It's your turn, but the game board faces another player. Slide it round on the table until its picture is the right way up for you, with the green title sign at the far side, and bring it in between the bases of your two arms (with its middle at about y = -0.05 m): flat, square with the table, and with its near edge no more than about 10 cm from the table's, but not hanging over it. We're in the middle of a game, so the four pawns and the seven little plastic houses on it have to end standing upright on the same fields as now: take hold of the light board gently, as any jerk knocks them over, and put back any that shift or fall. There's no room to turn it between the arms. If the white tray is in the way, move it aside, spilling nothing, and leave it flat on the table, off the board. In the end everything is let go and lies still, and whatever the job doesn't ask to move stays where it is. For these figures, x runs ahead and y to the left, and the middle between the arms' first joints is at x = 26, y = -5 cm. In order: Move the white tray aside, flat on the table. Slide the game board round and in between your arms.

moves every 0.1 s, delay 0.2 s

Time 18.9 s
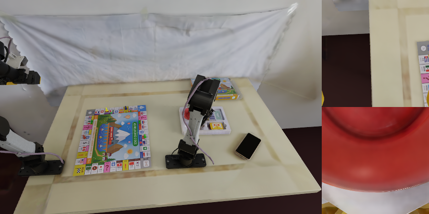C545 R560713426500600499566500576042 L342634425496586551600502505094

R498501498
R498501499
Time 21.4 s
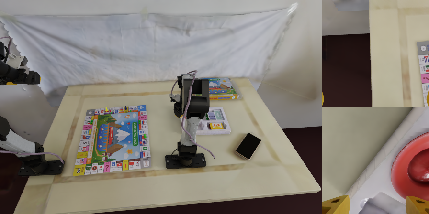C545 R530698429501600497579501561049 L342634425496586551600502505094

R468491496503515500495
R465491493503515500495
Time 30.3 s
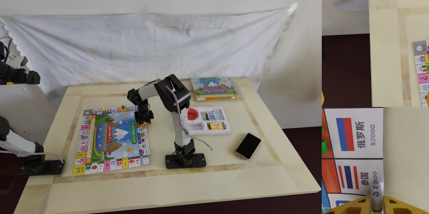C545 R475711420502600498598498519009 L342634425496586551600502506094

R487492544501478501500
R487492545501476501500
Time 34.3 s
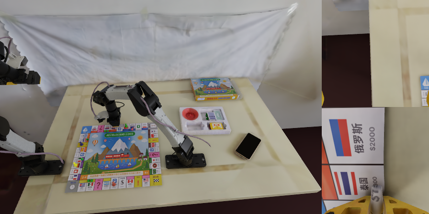C545 R435713423504600500491501600009 L342634425496586551600502506094

R498489492
R498489493
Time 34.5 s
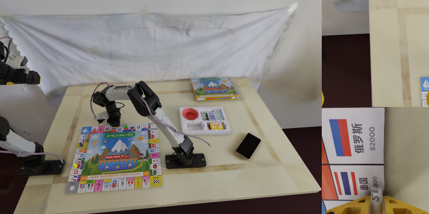C545 R435713422504600500491500600009 L342634425496586551600502506094

R498489494
R497489494
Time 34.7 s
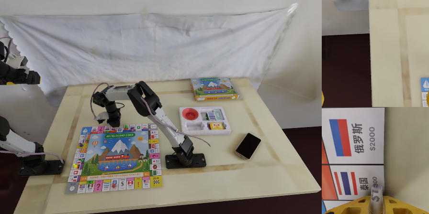C545 R435713422504600500491500600009 L342634425496586551600502506094

R497489495
R497489498
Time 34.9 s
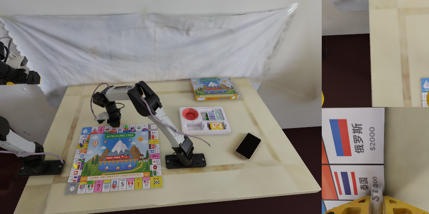C545 R435713421504600500491501600009 L342634425496586551600502506094

R498490500
R499493502
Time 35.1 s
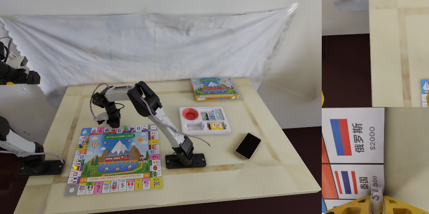C545 R435713420503600499490501600009 L342634425496586551600502506094

R500496502
hold
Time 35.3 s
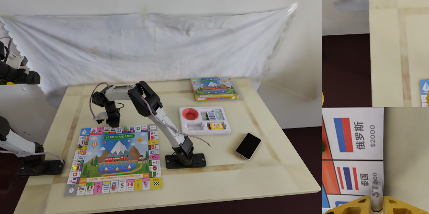C545 R435711420502600499490501600009 L342634425496586551600502506094

hold
R500500502
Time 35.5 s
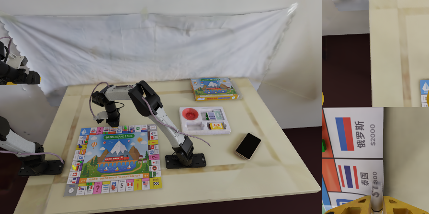C545 R434711420502600500490501600009 L342634425496586551600502506094

R499500502
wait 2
R499500502
hold
R499500501501501500516
R499500501501501500516
R500500501501501500510
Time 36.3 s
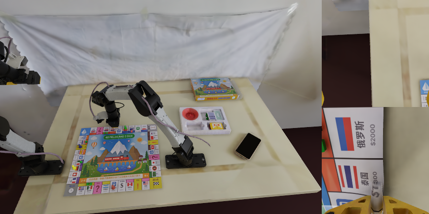C545 R434711420502600500491501600011 L342634425496586551600502506094

hold
hold
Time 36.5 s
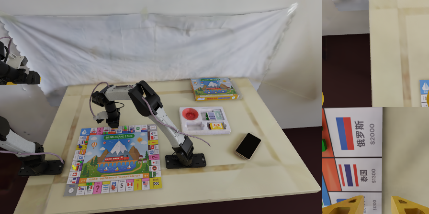C545 R434711420502600500491501600023 L342634425496586551600502506094

hold
R500496501
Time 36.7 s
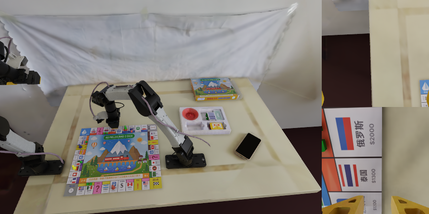C545 R434711420502600500492501600023 L342634425496586551600502506094

R500492501
R499481501
R498470502
R495459503502500504500
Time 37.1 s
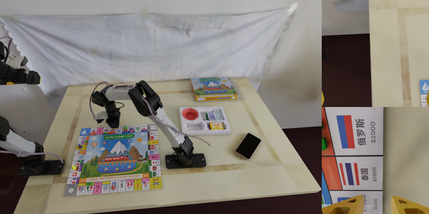C545 R435710420503600499492501600023 L342634425496586551600502506094

R494452504503500505500
R494449504503500505500
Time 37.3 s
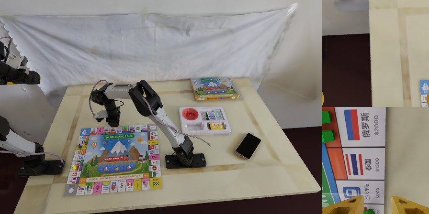C545 R436706419504600498492502600023 L342634425496586551600502506094

R494449504503500505500
R495455503502500504500
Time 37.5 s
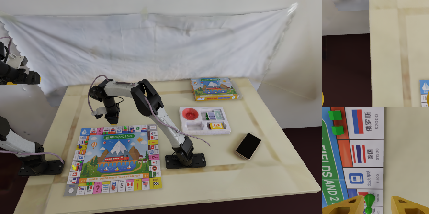C545 R435699420503600499492501600023 L342634425496586551600502506094

R496460502502500504500
R496471502502500503500
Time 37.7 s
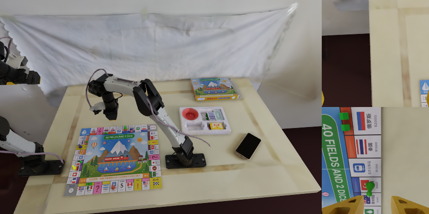C545 R435691420501600500492500600023 L342634425496586551600502506094

R497482502
R497493502
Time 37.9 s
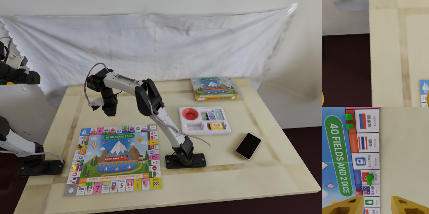C545 R435684420499600501492499600023 L342634425496586551600502506094

R497501501
R498506500
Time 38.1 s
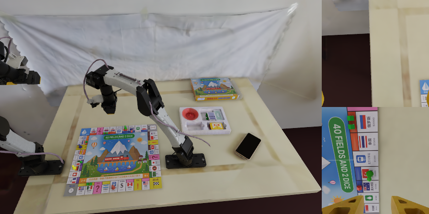C545 R434680420498600502492498600023 L342634425496586551600502506094

R499506500
R499506500
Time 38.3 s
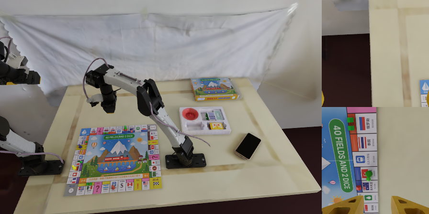C545 R434679421497600502492497600023 L342634425496586551600502506094

R499506500
R498507500
R499508500
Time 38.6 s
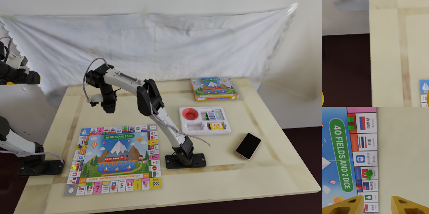C545 R434679421497600502492497600023 L342634425496586551600502506094

R499508500
R500508500
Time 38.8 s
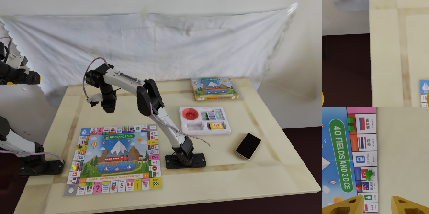C545 R434679421497600503492497600023 L342634425496586551600502506094

R500505500
hold
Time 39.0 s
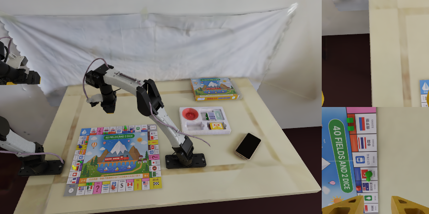C545 R434680421498600502492498600023 L342634425496586551600502506094

hold
hold
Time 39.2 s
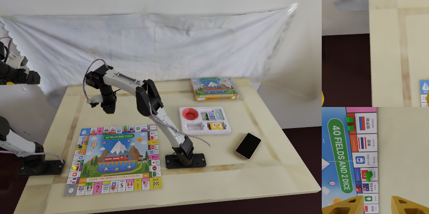C545 R434680421498600502492498600023 L342634425496586551600502506094

hold
hold
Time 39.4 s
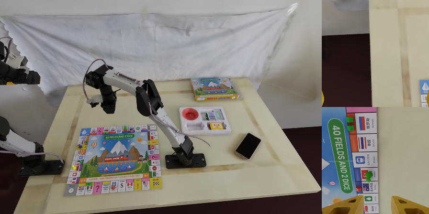C545 R434680421498600502492498600023 L342634425496586551600502506094

hold
hold
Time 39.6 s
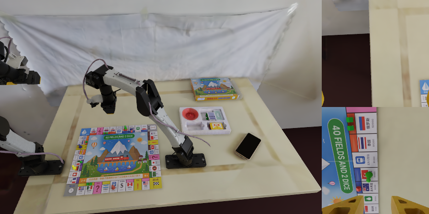C545 R434680421498600502492498600023 L342634425496586551600502506094

hold
hold
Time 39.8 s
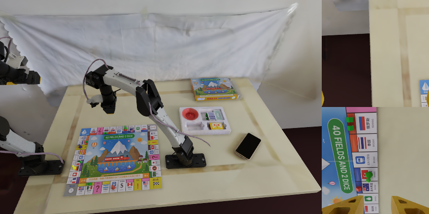C545 R434680421498600502492498600023 L342634425496586551600502506094

hold
hold
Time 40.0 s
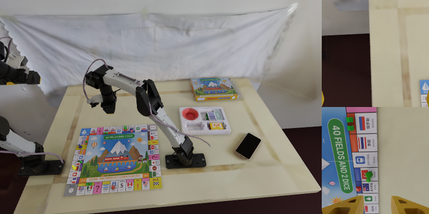C545 R434680421498600502492498600023 L342634425496586551600502506094

hold
hold
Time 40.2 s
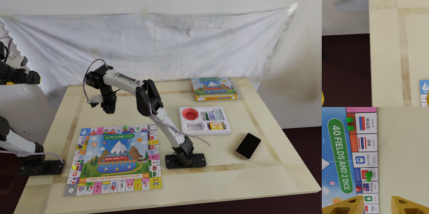C545 R434680421498600502492498600023 L342634425496586551600502506094

done
